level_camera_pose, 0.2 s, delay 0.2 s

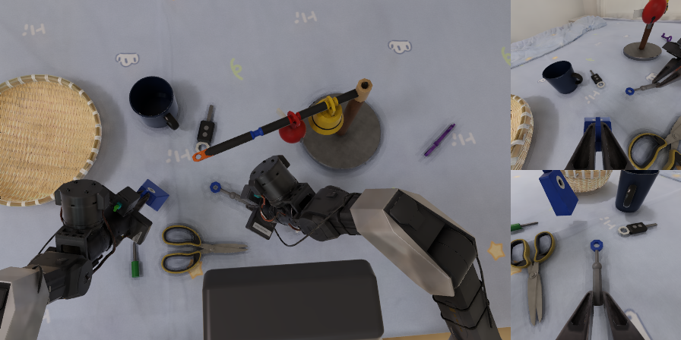R -6 962 162, -45 87 22, 42 -1 91, 11. L -209 884 161, 31 76 57, 80 12 -59, 5. Camera 1002, 0 97 23, 100 0 0
R499740291455587522542499591011 L448721290531576557580512441005

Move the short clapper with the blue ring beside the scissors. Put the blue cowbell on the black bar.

R498745290455587522542499591000 L448721290532576557580511440000
